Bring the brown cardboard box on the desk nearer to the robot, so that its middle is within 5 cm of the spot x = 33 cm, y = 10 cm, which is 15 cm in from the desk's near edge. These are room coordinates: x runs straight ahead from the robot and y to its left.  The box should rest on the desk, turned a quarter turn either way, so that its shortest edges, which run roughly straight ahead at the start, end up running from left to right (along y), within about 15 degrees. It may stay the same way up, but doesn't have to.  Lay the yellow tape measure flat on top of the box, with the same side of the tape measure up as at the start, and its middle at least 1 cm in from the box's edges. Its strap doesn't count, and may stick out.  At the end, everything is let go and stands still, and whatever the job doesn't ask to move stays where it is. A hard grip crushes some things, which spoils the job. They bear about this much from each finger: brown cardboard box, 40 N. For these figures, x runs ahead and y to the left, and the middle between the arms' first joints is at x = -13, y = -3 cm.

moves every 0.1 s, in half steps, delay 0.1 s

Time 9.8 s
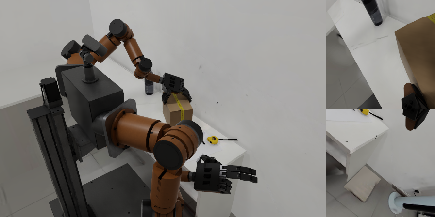C535 R580749471561563548439499579150e509740412 L513751642472594519579511561120e436641668

L496500505500534500500
L495500504500534500500
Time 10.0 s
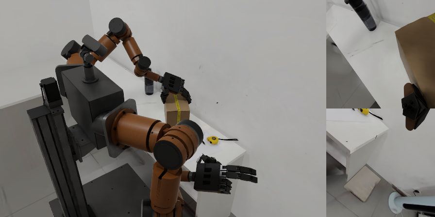C535 R580749471561563548439499579150e509740412 L513751642475594523586511549120e433641674

L494500501500534500500e465520564
L493500500500534500500e463528563
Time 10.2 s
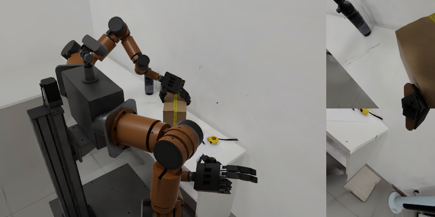C535 R580749471561563548439499579150e509740412 L513751642479594526593511536120e429642680

L495498496497534500500
L494500495497534500500
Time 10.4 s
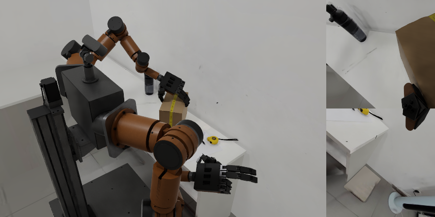C535 R580749471561563548439499579150e509740412 L512751641483594529597511520120e424646688

L494500495500534500500
L493502492500534500500
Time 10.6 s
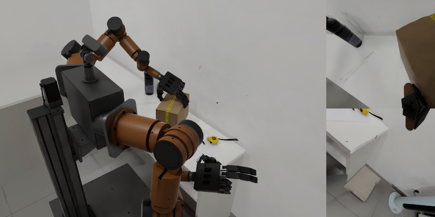C535 R580749471561563548439499579150e509740412 L511751641486594531599511510120e422649691

L493506490498534499500
L490508487498534499500
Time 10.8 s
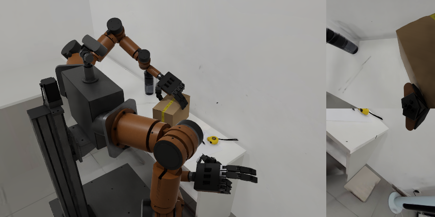C535 R580749471561563548439499579150e509740412 L510751640491594532599511496120e420653695

L488508486500534500500
L488508483500532500500
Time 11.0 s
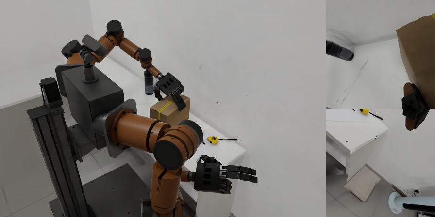C535 R580749471561563548439499579150e509740412 L509752638496594533598511482120e418659698

L488506483500530500500
L491506486500524500500e510514493
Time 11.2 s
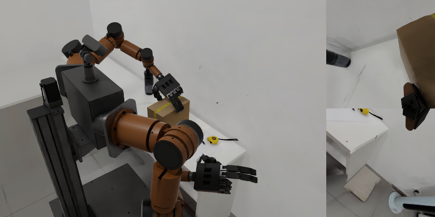C535 R580749471561563548439499579150e509740412 L507753636500594534595511470120e418664698

L494504488499516502500e514500488
L495506494499506502500
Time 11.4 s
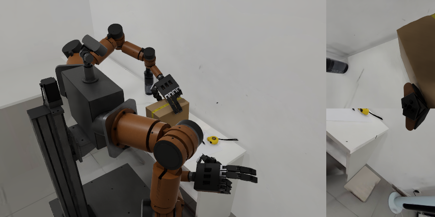C535 R580749471561563548439499579150e509740412 L507753635503594534592511462120e419665698

L500512500
L500510500
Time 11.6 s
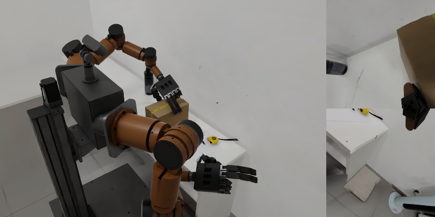C535 R580749471561563548439499579150e509740412 L506754634503594534591511460120e419666697

L500508500e509492492
L498504499500500500533e508488493
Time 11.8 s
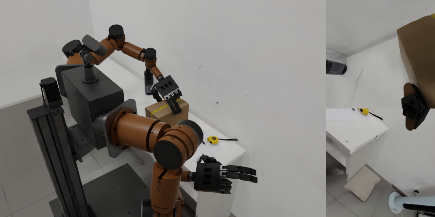C535 R580749471561563548439499579150e509740412 L506755634504594533591511460120e420666697

L498500499499500502533
L500500500500500500510
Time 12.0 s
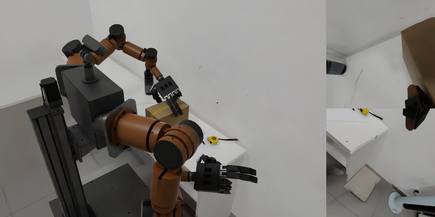C535 R580749471561563548439499579150e509740412 L506755634503594533591511460145e420665696

hold
hold
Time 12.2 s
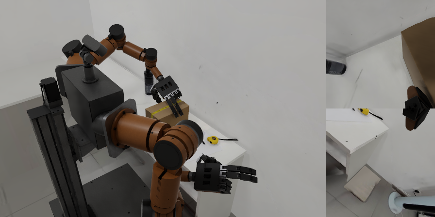C535 R580749471561563548439499579150e509740412 L506755634503594533591511460151e420665696

hold
L495476506
L492454511
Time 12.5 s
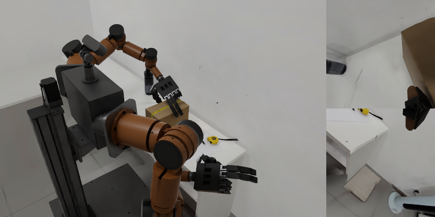C535 R580749471561563548439499579150e509740412 L505753635503594533591511460151e419663697

L488436516
L483426520
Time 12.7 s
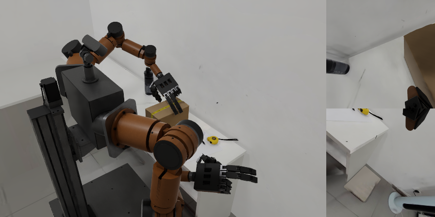C535 R580749471561563548439499579150e509740412 L504747636503594533591511460151e417658698

L472432541497498500500
L459444562495498504500e445456527
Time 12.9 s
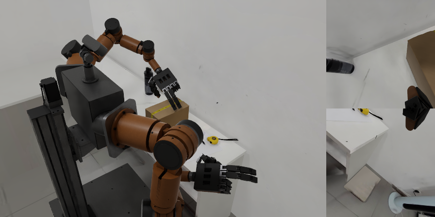C535 R580749471561563548439499579150e509740412 L502741639503594533591511461151e414654700

L453444570495496504500e439456525
L451440573496494505500
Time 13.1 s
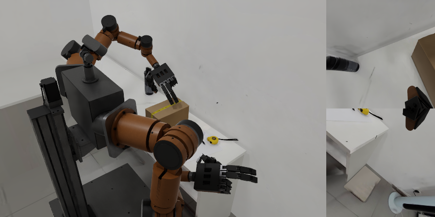C535 R580749471561563548439499579150e509740412 L497735646501595531591512461151e408649703

L451436573495494504500
L452436574495494504500
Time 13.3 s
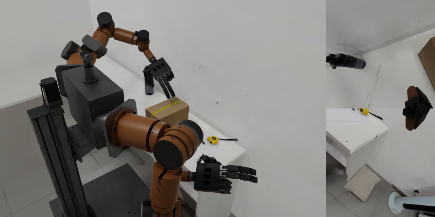C535 R580749471561563548439499579150e509740412 L491729654498596529592513463151e400646706

L451440573495494504500
L449438575495494504500
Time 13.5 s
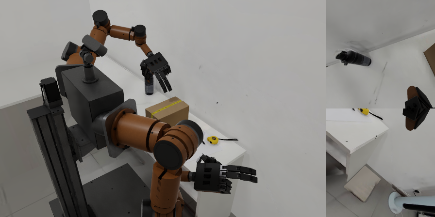C535 R580749471561563548439499579150e509740412 L485722662495596527592515464151e392644708

L453440570495496504500
L454442568495496504500
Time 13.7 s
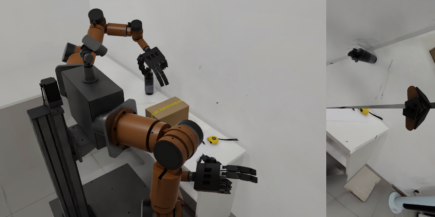C535 R580749471561563548439499579150e509740412 L477714672492597525592516465151e384642710

L457448561495496504500
L466456552496496502500
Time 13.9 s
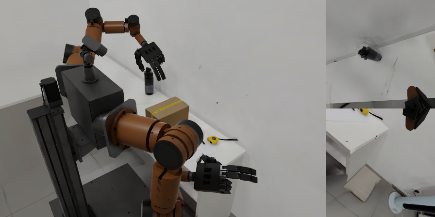C535 R580749471561563548439499579150e509740412 L473710677491597523593517466150e381642710

L475468541e481484496
L481476528497498500500e489484494
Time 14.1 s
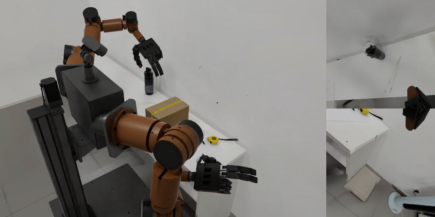C535 R580749471561563548439499579150e509740412 L469705683490597522593517467151e378640710

L489488514
L500498503
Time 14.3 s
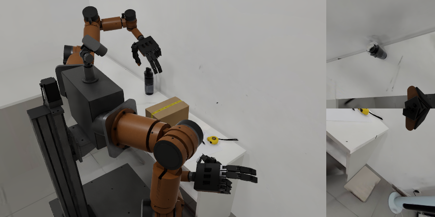C535 R580749471561563548439499579150e509740412 L468704685489597521593517467151e377639710

L500500500
hold
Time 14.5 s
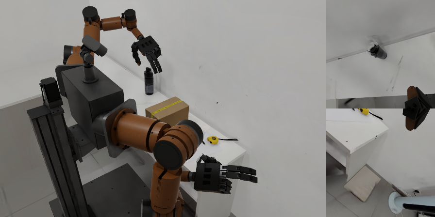C535 R580749471561563548439499579150e510740412 L468703685489597521593517468151e377639710

R503500510500498500500e503500502
R507502538500488500500e511504508
R509502574498476499500e524506515
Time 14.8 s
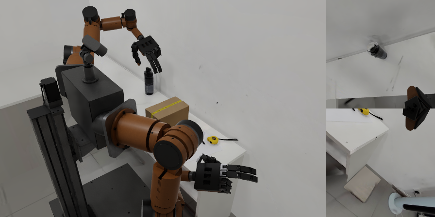C535 R581749473560563549437499578150e510740413 L468704685489597521593517468151e377639710

R510502610497468498500e536508525
R507502638495460496500e547508535
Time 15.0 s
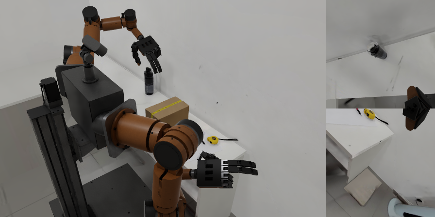C535 R582749483555563555429500570150e513741414 L468704685489597521593517468151e377639710

R500502657492454494500e553506537
R492504671488448493500e559504544
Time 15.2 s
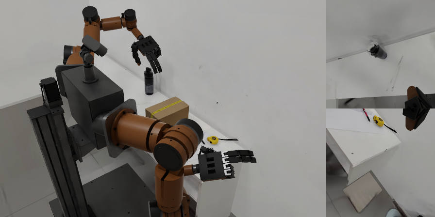C535 R582750499546564562418503558150e519742418 L468704685489597521593517468151e377639710

R481506676484446491500e565498546
R472512679481444488500e569494551
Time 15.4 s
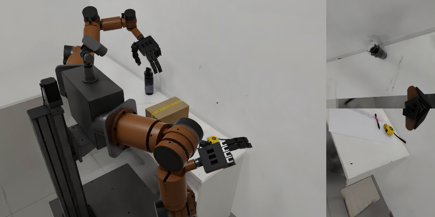C535 R581751519534566567408508539150e525742423 L468704685489597521593517468151e377639710

R467518668478446489500e571488553
R467526652474448488500e571482553
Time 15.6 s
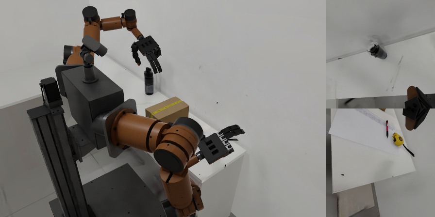C535 R576754543519572567402515512150e535740430 L468704685489597521593517468151e377639710

R471534636469452485500e569478551
R480540614468458483500e565474551
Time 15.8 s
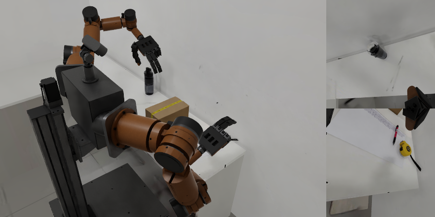C535 R572758558511579560403521491150e542738436 L468704685489597521593517468151e377639710

R492548594466464485500e561470548
R505550574466470485500e558466543
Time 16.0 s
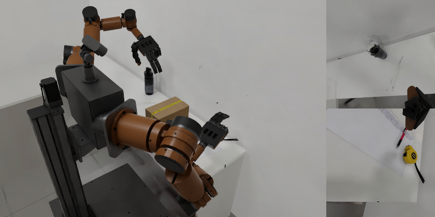C535 R571764568508586551406523474150e549735441 L468704685489597521593517468151e377639710

R517546555468474486500e550466537
R526542539471480486500e543468532
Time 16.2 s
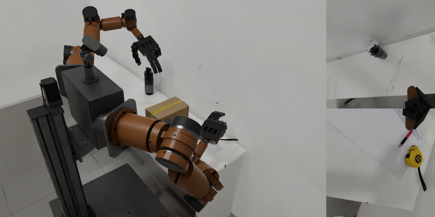C535 R572768573507590543410524464150e553732444 L468704685489597521593517468151e377639710

R532538527474486488500e536470529
R531528515479492492500e527476520
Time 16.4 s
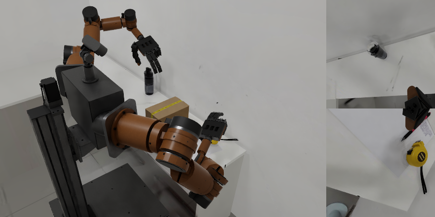C535 R575774578510595531414524454150e558728448 L468704685489597521593517468151e377639710

R527518510485494494500e521482516
R515510506492496497500e511490508
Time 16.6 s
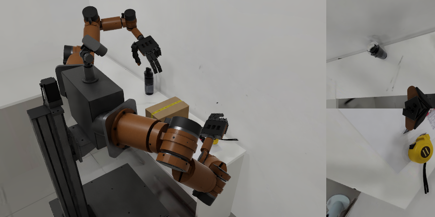C535 R578776579511596526416523451150e560726449 L468704685489597521593517468151e377639710

R507502500e503496502
hold
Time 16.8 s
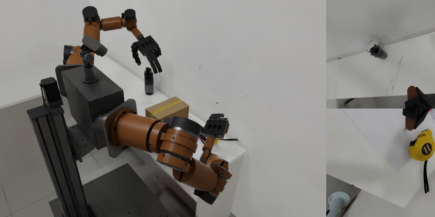C535 R579776579512596524416523450150e561725450 L468704685489597521593517468151e377639710

hold
hold
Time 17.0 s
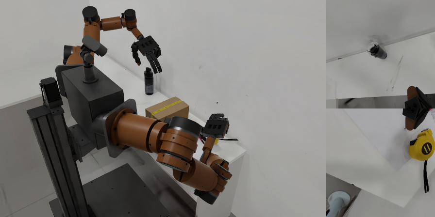C535 R579776579512596524416523450150e562725450 L468704685489597521593517468151e377639710

hold
R506510505485502506460
R512518507472502514460
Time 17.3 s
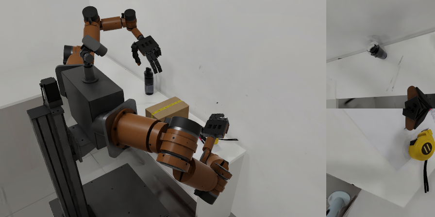C535 R580778579510598518416518449112e562725450 L468704685489597521593517468151e377639710

R513516510471502516496
R514516511471504516500
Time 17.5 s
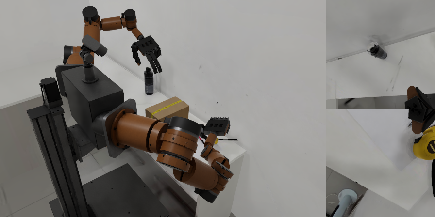C535 R581780580506599510415510449109e563724451 L468704685489597521593517468151e377639710

R504518508484502511500
R498522503
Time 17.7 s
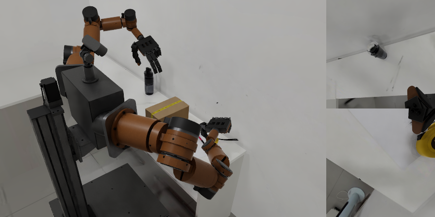C535 R582782581500600500414500449106e562724454 L468704685489597521593517468151e377639710

R500528500
R500526500
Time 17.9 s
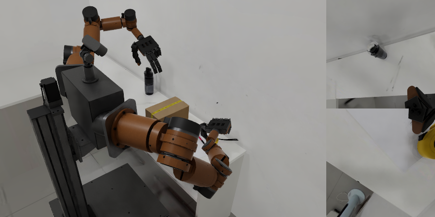C535 R582785581500600500414499449106e562724455 L468704685489597521593517468151e377639710

R500526500
R500520500
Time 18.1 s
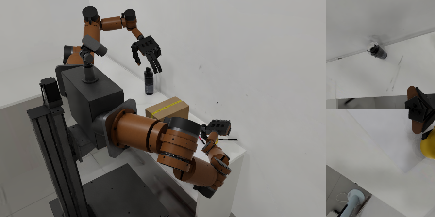C535 R582787581500600500414499449106e561724456 L468704685489597521593517468151e377639710

R501514498
R500514500
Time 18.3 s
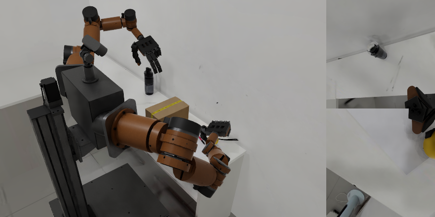C535 R582789581500600500414500449106e561724457 L468704685489597521593517468151e377639710

R502508501501500498460
R500500500501500498460
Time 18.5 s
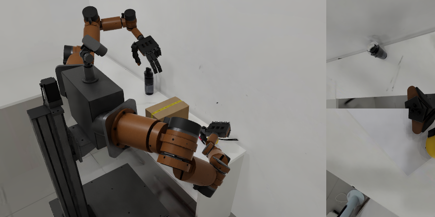C535 R582791581500600500414500449086e561724457 L468704685489597521593517468151e377639710

R500500500498500499469
R500500500500500500470
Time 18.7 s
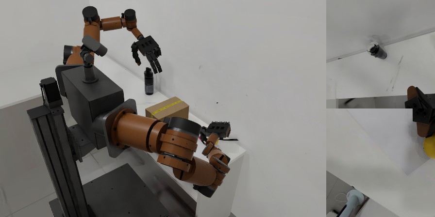C535 R582791581501600500414500449057e561724457 L468704685489597521593517468151e377639710

R500500500500500500492
hold
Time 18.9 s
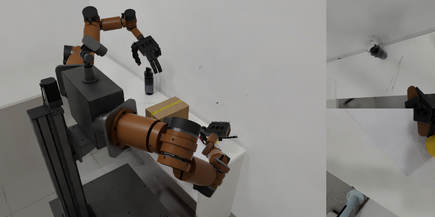C535 R582791581501600500414500449037e560724458 L468704685489597521593517468151e377639710

hold
hold
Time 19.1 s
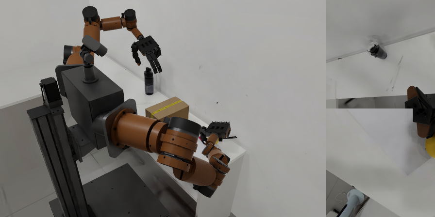C535 R582791581501600500414500449038e560724457 L468704685489597521593517468151e377639710

hold
R500484500
R500470500
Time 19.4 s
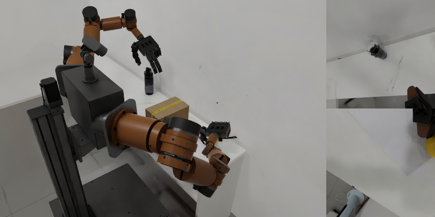C535 R582790581501600499414501449038e561724457 L468704685489597521593517468151e377639710

R492448504502498501500
R485430506
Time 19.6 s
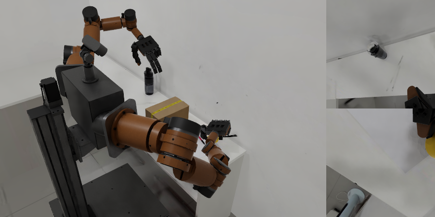C535 R582784581501600499414501449038e562724455 L468704685489597521593517468151e377639710

R472418511500496503500
R455412517500492503500
